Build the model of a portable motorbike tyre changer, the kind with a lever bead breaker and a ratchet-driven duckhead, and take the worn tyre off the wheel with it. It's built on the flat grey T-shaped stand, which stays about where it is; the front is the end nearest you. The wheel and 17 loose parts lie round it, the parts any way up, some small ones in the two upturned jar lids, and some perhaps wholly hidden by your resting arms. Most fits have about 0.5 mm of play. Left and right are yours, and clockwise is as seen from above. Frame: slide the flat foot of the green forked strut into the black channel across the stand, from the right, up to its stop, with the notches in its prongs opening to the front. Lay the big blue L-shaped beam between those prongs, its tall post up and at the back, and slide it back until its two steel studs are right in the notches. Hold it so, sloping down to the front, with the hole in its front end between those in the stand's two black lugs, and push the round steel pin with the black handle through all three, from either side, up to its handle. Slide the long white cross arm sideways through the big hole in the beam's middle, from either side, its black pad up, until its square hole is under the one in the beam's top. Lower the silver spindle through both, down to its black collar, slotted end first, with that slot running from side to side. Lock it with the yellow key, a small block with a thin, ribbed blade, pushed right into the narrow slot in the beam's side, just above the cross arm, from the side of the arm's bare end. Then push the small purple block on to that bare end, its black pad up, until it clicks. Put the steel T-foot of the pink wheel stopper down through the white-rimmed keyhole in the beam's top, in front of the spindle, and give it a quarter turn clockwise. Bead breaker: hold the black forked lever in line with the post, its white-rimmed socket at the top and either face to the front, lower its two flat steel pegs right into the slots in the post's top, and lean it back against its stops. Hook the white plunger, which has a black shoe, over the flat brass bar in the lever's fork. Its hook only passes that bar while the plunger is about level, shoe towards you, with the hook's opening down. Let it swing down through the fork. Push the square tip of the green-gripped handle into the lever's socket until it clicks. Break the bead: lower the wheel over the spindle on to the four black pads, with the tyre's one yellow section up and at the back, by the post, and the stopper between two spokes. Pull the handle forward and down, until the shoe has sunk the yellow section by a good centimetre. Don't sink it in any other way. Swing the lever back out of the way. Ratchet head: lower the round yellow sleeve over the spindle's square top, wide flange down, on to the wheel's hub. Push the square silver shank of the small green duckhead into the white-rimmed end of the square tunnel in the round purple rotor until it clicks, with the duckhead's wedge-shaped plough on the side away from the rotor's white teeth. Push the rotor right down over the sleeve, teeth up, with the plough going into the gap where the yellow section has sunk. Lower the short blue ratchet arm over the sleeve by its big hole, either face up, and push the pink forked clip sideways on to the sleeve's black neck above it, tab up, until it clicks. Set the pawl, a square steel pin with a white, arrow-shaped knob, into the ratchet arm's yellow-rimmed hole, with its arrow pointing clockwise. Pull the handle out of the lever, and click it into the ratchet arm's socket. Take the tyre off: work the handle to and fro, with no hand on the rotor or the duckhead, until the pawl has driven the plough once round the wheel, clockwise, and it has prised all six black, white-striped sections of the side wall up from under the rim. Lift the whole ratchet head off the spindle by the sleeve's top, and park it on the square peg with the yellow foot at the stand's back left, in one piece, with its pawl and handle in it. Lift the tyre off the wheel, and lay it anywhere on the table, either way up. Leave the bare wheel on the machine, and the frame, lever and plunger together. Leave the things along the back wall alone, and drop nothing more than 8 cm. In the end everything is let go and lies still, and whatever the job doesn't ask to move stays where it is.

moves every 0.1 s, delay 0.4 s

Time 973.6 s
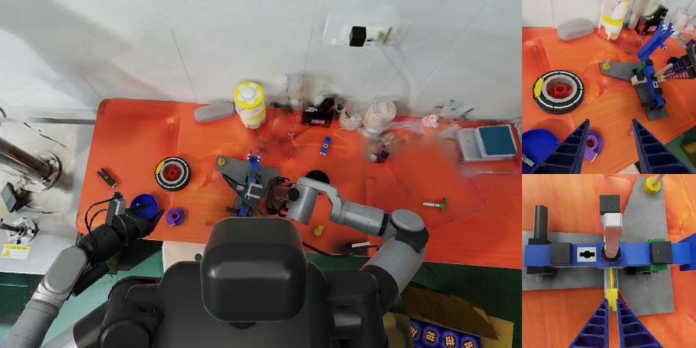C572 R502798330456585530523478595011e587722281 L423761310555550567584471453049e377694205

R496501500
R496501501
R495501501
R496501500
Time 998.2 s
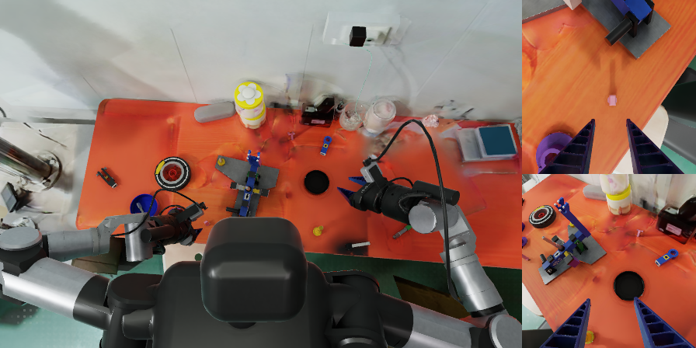C572 R561750325441563551574516565049e614694227 L448796302542587527554500416037e373692264

hold
L504509502500500499493
L507516504500500499493
L507517503
L505513503
L502508502
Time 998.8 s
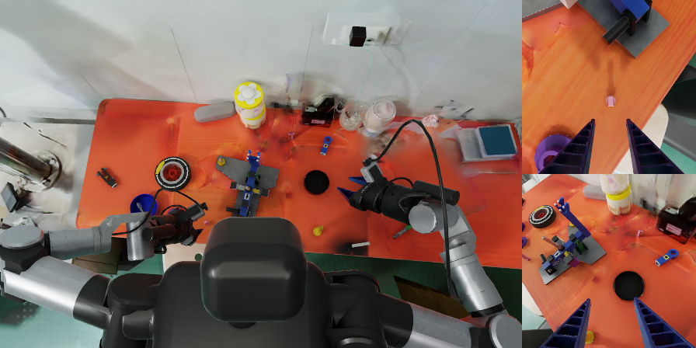C572 R561750325441563551574516565049e614694227 L449797302542587526553500415036e373693265

L502507501
L503507501
L503507501
L501506501
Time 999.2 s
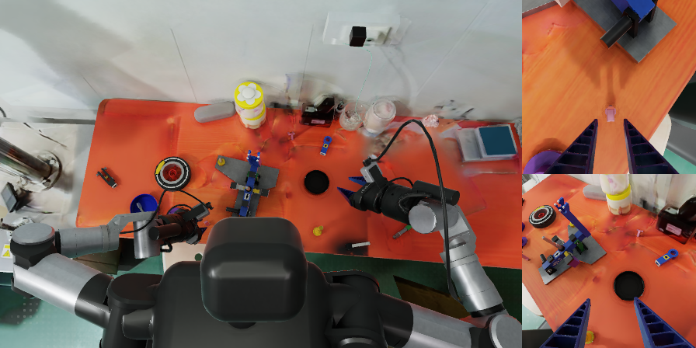C572 R561750325441563551574516565049e614694227 L452803304543586526553500415031e375699267

L501506500
L502506501
L503505501
L501503500
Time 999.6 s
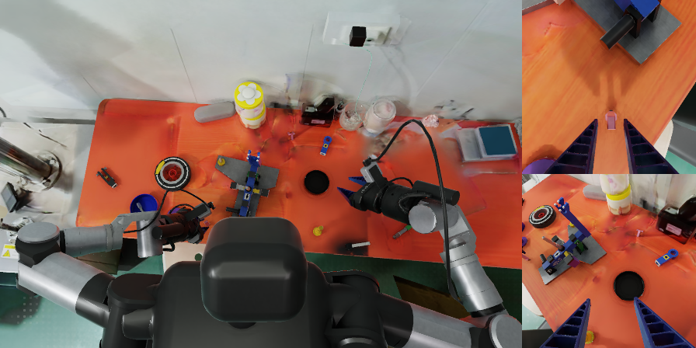C572 R561750325441563551574516565049e614694227 L453805304543587526553500415031e376701268

hold
hold
hold
hold
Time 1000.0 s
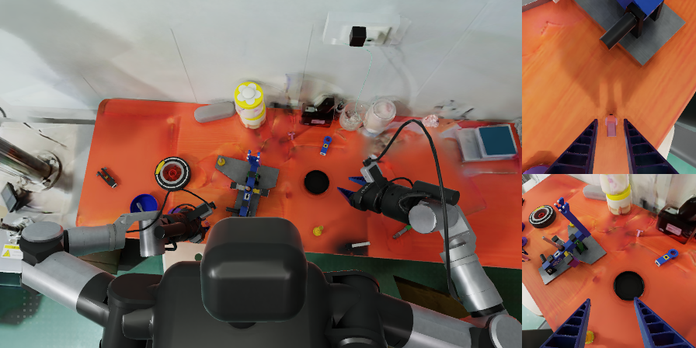C572 R561750325441563551574516565049e614694227 L454807305543587526553500415031e377703269

L500500499500499500469
L500500500500500500469
L501499500500500500483
L500499501501500500494
L500500500501500500494
L501500499500500500494
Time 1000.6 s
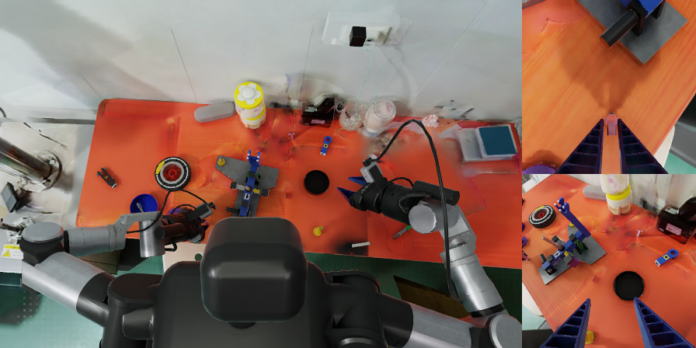C572 R561750325441563551574516565049e614694227 L453807305542587526553500415012e377703268

hold
hold
hold
hold
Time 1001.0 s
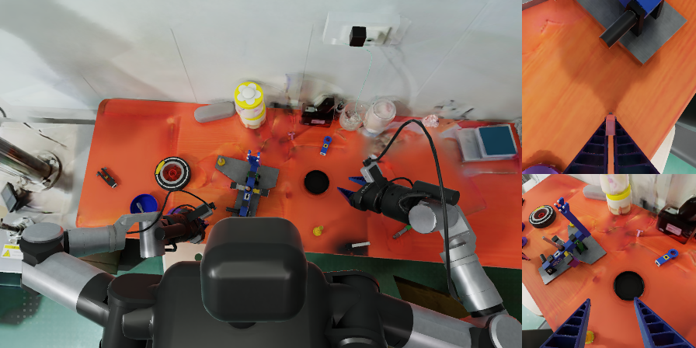C572 R561750325441563551574516565049e614694227 L453807305542587527553500415007e377703268

L500489500
L500478500
L507476506502494498494
L516480510504488495494
L522486510505486494494
L523490511505485494494
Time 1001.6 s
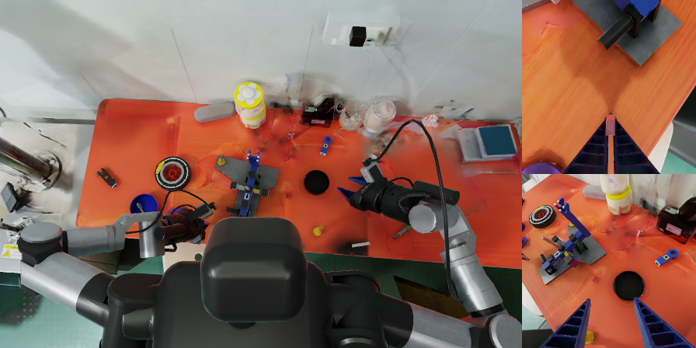C572 R561750325441563551574516565049e614694227 L453805304542587527553500415007e377703268

L525491511504484494494
L525491512504483494494
L528489514504483495494
L529490514503483496494
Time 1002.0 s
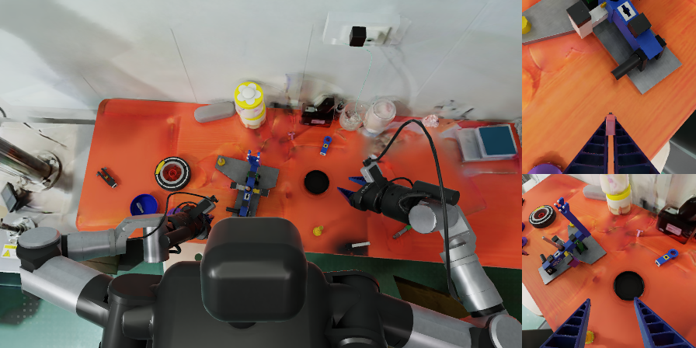C572 R561750325441563551574516565049e614694227 L460797309542582539567502426007e377706266

L531489515502483497494
L529491515501484499494
L520493512501490500494
L517494511501491500493
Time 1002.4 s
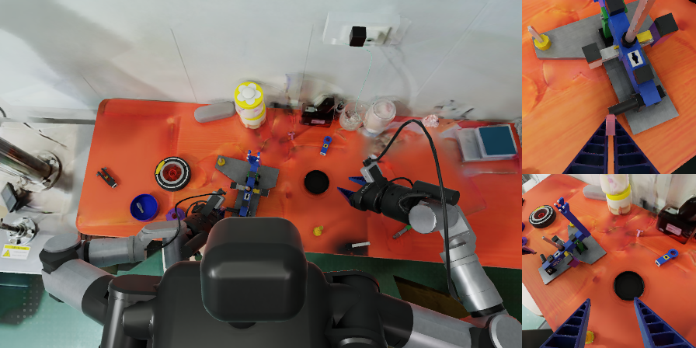C572 R561750325441563551574516565049e614694227 L470793315535576554583501445007e385721265

L515495511501490500493e531519503
L517494510501492499493e530516502
L511497507500493500493
L508498506500494500493
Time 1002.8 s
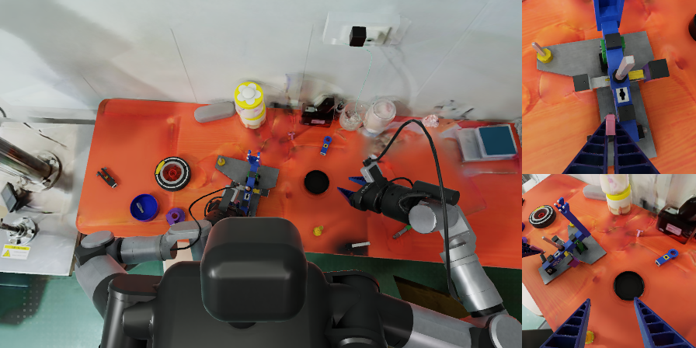C572 R561750325441563551574516565049e614694227 L481789320525575561593500462007e400734268

L506502505501497500493
L502506504
L501507502500499500493
L501506502
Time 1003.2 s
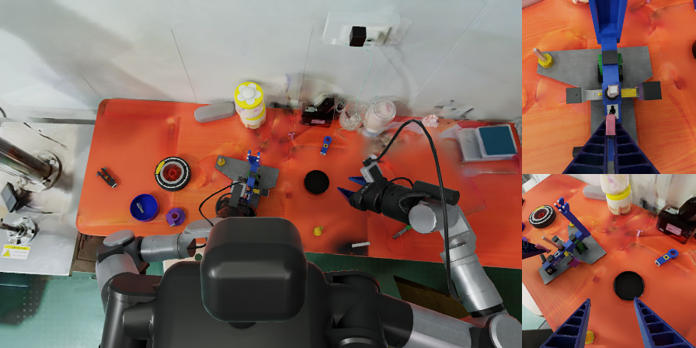C572 R561750325441563551574516565049e614694227 L487787324519574565596500473008e410740270

L502507501
L501507501499499501493
L501507501
L500504501
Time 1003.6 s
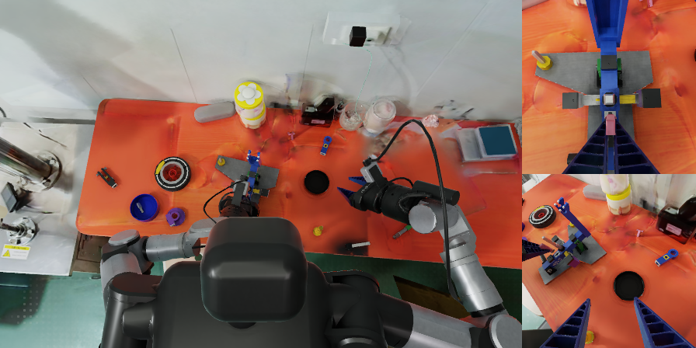C572 R561750325441563551574516565049e614694227 L488789326517573566597500475008e413741270

hold
hold
hold
L499503500
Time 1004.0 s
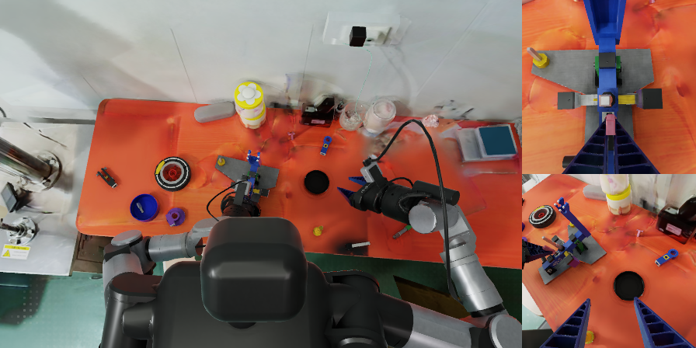C572 R561750325441563551574516565049e614694227 L488791326516574565597500476008e414742270

L498505500
L496506500500499500493
L496505499
L497503499
L498502500
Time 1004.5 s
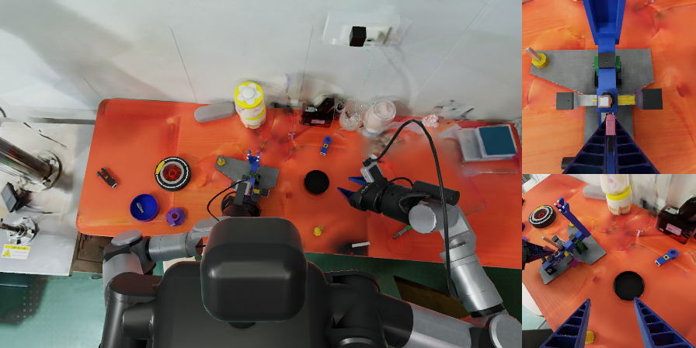C572 R561750325441563551574516565049e614694227 L489791326517574565597500476008e414742270

L498501500
L498501500
hold
hold
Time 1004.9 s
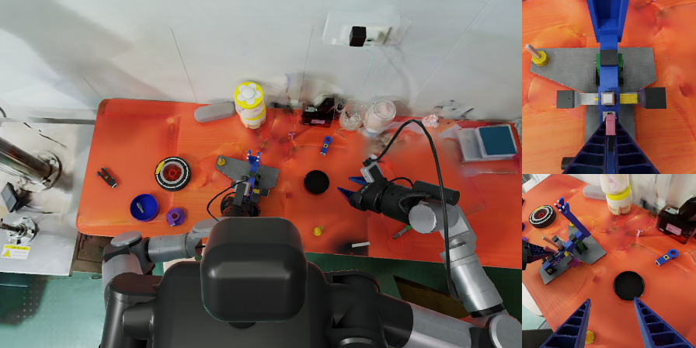C572 R561750325441563551574516565049e614694227 L488793326516574565597500476008e414742269

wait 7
L500501500
L500502500
L500502500
L500502500
L501502500
L501503500
L501504501
L501505501
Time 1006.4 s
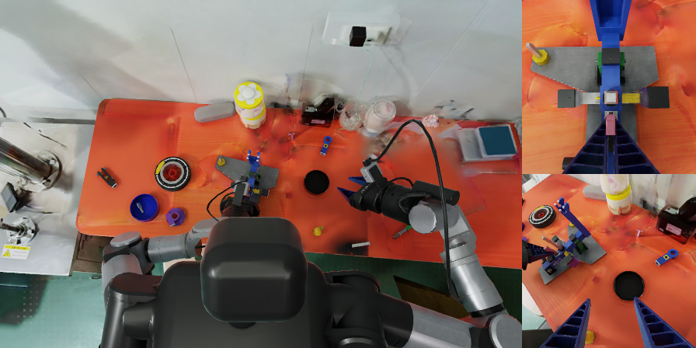C572 R561750325441563551574516565049e614694227 L488793326516574565597500477008e414742269

L500505501
L500504501
L501503500
L501503500
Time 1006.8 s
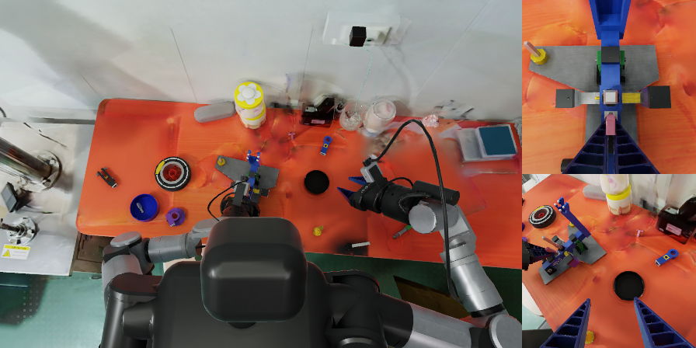C572 R561750325441563551574516565049e614694227 L488795326516574565597500476008e414742269

L500502500
L500500500
hold
L500499499
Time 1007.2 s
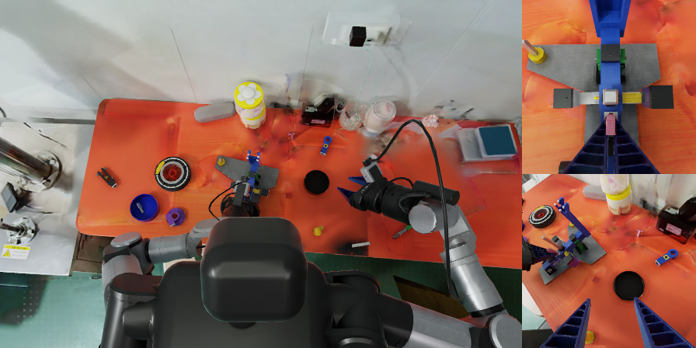C572 R561750325441563551574516565049e614694227 L488796327516574566597500477008e414742269

hold
hold
hold
hold
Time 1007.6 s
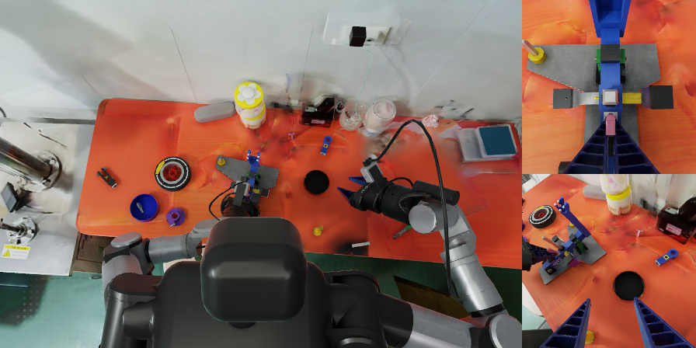C572 R561750325441563551574516565049e614694227 L488796327516574566597500477008e413742269

L500499500501508501493
L500499500501515503493
L500499500501517504493
L501499500501517504493
L500499500501518504493
L500499500501518503493
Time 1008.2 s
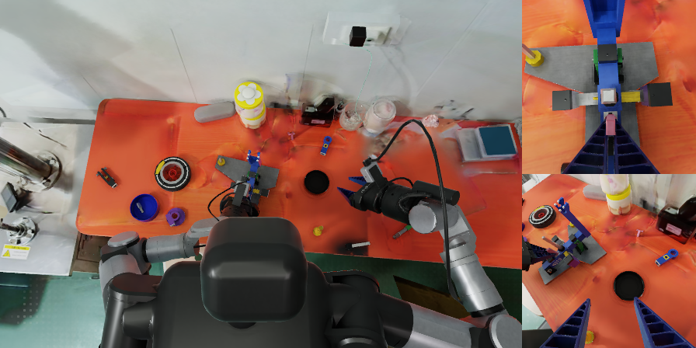C572 R561750325441563551574516565049e614694227 L488796326520574564595501469008e411740270

L500499500501517503493
L500500500501517504493
L501500500502518504493
L500500501502518503493
